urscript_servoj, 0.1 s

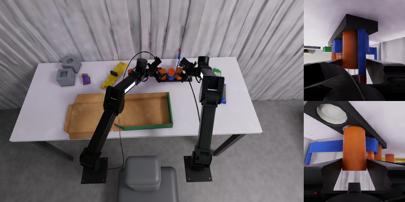R joints -10 146 107 -16 -43 -48, 593 -224 85, 53 61 -59, -78 62 -7, 46. L joints -23 169 138 -2 38 22, 604 -112 74, 39 -83 -39, 91 42 1, 46. Camera -159 -43 1004, 50 1 -87, -1 -100 -2
servoj([-0.1708, 2.5547, 1.8694, -0.2712, -0.7483, -0.8414]) # right
rq_move(116) # right
servoj([-0.3984, 2.9503, 2.4153, -0.0289, 0.6606, 0.3768]) # left
rq_move(116) # left

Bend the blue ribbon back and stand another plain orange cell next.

servoj([-0.1720, 2.6049, 1.9365, -0.3732, -0.7720, -0.8399]) # right
rq_move(255) # right
servoj([-0.3998, 2.9552, 2.3944, -0.0350, 0.6499, 0.3776]) # left
rq_move(255) # left
